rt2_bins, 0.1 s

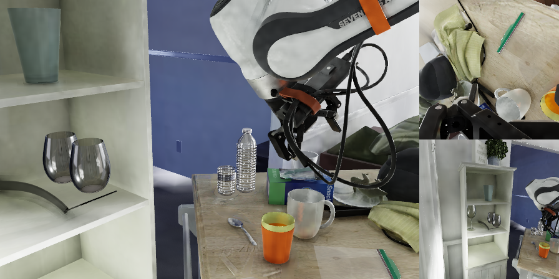R 415 -107 308, -31 -55 -78, 37 69 -63, 89. Camera 140 646 544, 56 -78 -27, -81 -59 0

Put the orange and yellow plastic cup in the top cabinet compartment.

0 133 128 121 117 119 122 0
